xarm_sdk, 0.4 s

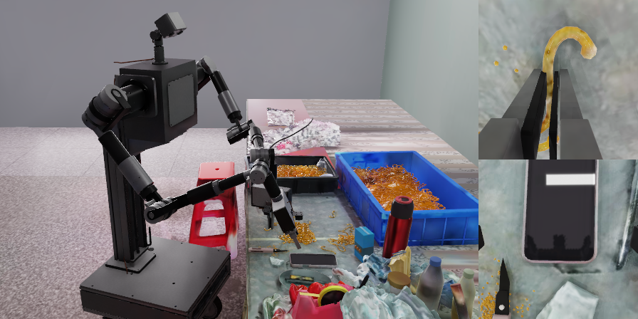R 654 -276 92, 40 14 -90, 32 -95 0, 82. L 503 -76 14, 3 -5 -100, -99 10 -3, 4. Camera 959 -1672 896, -33 88 -34, 94 35 0
right.set_servo_cartesian([653.5, -276.4, 92.4, -180.0, -25.3, 18.9])
right.set_gripper_position(850)
left.set_servo_cartesian([503.4, -76.2, 13.9, -178.1, -2.7, -95.7])
left.set_gripper_position(39)

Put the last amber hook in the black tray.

right.set_servo_cartesian([651.9, -276.5, 88.5, -179.7, -24.7, 18.4])
left.set_servo_cartesian([497.1, -42.3, 73.7, -178.3, -2.3, -95.2])
left.set_gripper_position(0)
